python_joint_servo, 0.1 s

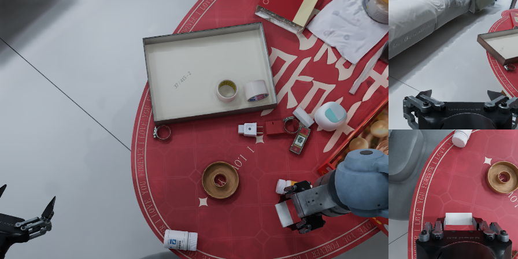R joints -111 -35 47 129 37 -19 -28, 244 -189 75, -8 26 -96, 96 27 0, 49. L joints 108 -79 -72 -135 -16 35 41, 299 330 129, 77 -22 -59, -25 -97 3, 104. Camera 163 4 1101, 25 -1 -97, -2 -100 0
right.servo_j([-1.940, -0.609, 0.823, 2.259, 0.645, -0.334, -0.492])
right.gripper.move(0.049)
left.servo_j([1.879, -1.375, -1.253, -2.350, -0.278, 0.611, 0.723])
left.gripper.move(0.104)

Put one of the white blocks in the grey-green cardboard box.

right.servo_j([-2.006, -0.691, 0.927, 2.181, 0.719, -0.331, -0.503])
right.gripper.move(0.007)
